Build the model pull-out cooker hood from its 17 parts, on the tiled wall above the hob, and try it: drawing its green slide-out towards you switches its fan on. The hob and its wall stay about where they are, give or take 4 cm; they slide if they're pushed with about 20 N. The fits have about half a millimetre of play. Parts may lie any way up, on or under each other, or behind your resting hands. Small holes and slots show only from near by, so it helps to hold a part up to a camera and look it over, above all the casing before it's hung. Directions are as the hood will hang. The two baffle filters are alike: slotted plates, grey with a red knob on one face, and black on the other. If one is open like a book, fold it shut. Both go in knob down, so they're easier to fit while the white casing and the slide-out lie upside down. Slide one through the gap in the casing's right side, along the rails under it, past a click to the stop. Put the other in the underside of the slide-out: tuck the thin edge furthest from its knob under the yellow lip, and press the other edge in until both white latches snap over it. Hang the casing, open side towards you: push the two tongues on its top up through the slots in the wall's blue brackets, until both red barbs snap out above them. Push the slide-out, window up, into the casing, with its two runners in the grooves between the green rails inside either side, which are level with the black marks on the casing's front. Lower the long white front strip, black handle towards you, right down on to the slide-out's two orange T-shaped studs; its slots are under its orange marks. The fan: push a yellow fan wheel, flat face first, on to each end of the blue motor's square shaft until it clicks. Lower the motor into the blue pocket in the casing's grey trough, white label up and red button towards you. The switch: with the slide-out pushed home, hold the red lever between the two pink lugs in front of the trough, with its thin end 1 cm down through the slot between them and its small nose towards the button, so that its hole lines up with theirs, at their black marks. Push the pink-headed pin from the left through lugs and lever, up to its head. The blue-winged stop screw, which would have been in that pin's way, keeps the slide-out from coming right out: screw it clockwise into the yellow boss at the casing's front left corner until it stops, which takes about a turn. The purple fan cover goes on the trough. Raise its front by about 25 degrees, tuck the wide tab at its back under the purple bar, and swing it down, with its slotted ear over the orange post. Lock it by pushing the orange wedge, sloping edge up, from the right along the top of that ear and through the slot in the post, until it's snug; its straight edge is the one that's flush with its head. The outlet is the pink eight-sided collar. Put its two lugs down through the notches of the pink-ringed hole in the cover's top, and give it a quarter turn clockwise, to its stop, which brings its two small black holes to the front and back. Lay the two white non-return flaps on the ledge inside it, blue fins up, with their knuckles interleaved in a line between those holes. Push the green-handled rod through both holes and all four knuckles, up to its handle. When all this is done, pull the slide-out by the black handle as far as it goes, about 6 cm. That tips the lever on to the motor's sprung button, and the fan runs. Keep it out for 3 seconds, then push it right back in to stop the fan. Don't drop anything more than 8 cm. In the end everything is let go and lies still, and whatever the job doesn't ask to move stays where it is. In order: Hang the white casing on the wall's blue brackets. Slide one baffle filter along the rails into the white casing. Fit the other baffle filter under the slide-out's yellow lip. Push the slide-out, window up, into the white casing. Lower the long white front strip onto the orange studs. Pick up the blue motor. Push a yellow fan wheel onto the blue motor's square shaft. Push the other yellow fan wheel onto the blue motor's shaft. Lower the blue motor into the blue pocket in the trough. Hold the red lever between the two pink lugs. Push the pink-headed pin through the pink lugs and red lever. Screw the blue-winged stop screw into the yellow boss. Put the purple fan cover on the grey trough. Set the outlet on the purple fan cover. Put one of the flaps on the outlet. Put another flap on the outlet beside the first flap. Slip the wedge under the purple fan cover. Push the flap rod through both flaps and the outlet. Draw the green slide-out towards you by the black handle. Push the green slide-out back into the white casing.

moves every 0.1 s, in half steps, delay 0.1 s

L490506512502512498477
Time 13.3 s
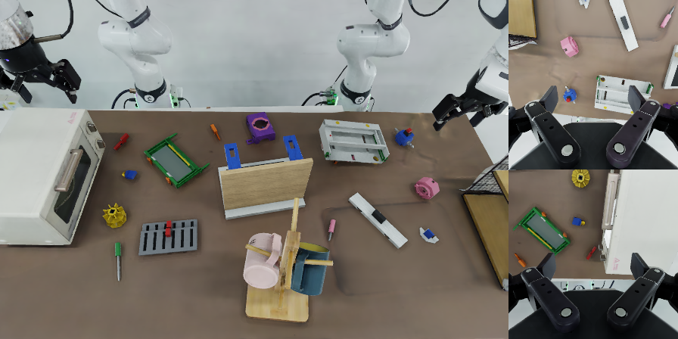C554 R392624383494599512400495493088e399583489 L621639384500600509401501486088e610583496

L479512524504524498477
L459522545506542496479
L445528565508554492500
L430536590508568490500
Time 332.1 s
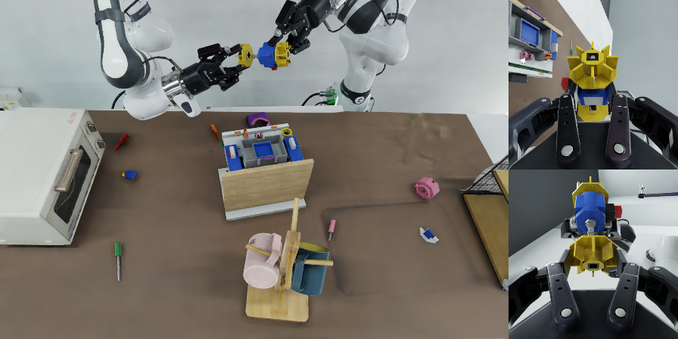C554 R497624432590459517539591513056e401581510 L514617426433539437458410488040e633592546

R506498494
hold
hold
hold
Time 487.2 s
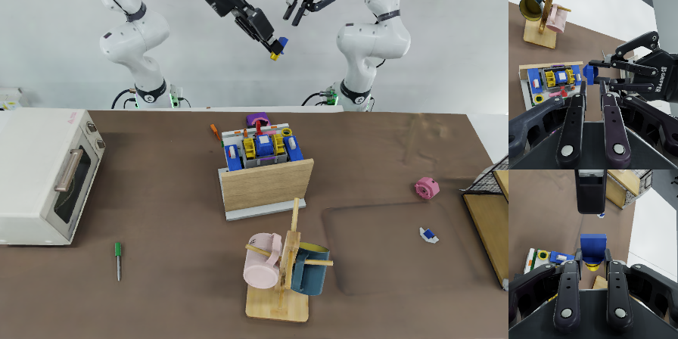C554 R513601401570568480526450417028e397581507 L520589411454569444415448505018e608587543

hold
hold
hold
hold
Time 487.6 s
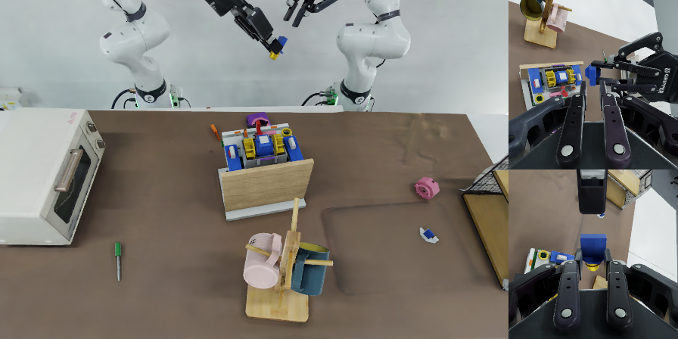C554 R513600401570568480525450417028e396581508 L520590411454569444415448505018e608587543

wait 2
L492510492
L486520484498502502500
L481526478
L477528473
L471526473
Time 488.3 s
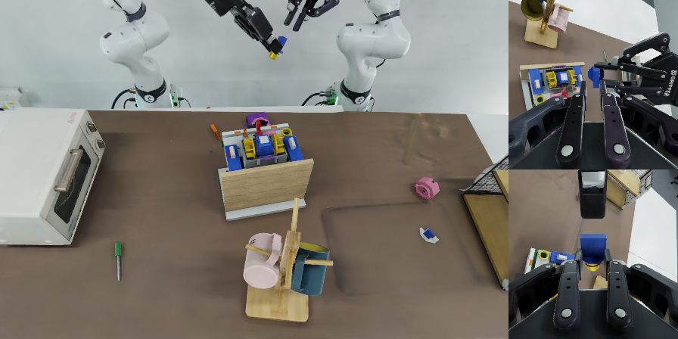C554 R513601401570568480525450417028e396581508 L521592409455569443415447504018e608587543

L467522473
L465518471
L465516469
L469512471
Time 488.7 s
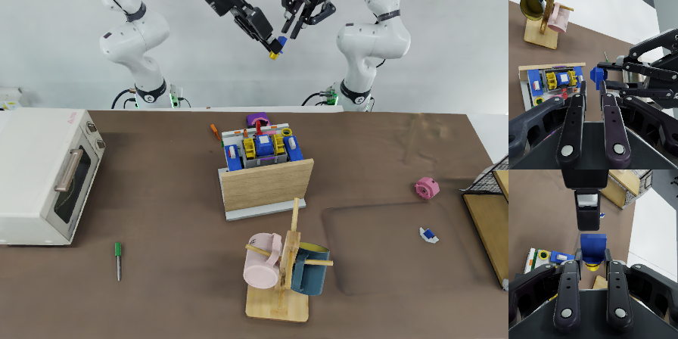C554 R513601401570568480525450417028e396581508 L520595408455569443415448504018e607587543

L473508475
L476504479
L476500481
L476500481
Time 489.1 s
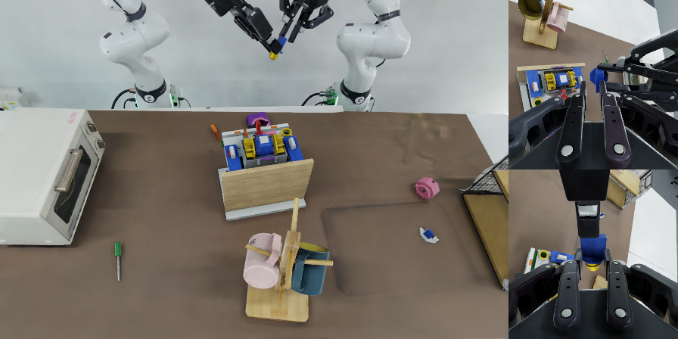C554 R513601401570568480525450417028e396581508 L519597407455569443415448504018e607587542

L476500481
L478500483
R504498502 L480500486
R508496504 L484500488
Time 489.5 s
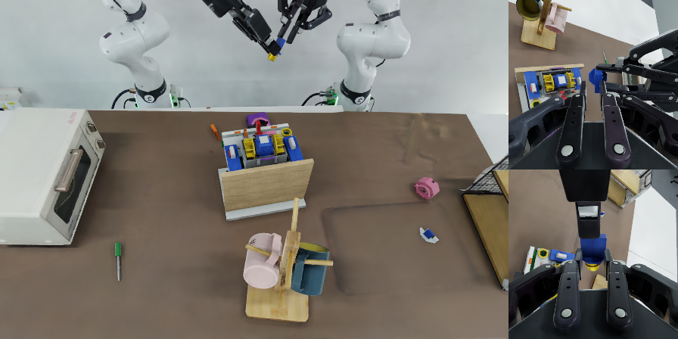C554 R512601400570569480525450417028e396581508 L517597406454568443415447505018e607586541

R510494506 L490500492
R512494508 L494500494
R504496502
R496498494 L506492504
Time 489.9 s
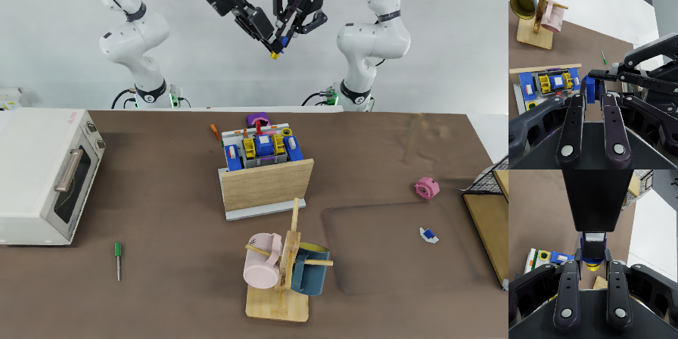C554 R514601402570568480526449418028e396581508 L515598404453569444416447506019e606585538

R496500494 L508490508
R496502494 L510492508
R496504496 L510494508
R498504496 L510496508
